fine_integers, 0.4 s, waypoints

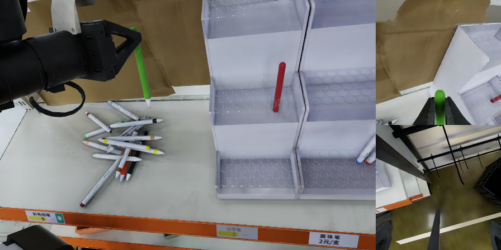R 275 -353 302, 45 1 -89, -1 -100 -2, 90. L 317 252 305, 87 -24 -42, -14 -96 26, 9. Camera 57 6 550, 47 35 -81, 37 -91 -18
27549,-35277,30182,-30424,256,-7164,8960,31673,25156,30453,24203,217,14887,884

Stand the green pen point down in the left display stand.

27553,-35270,30199,-30418,256,-7174,8960,34212,11311,32699,19664,-5185,18170,0
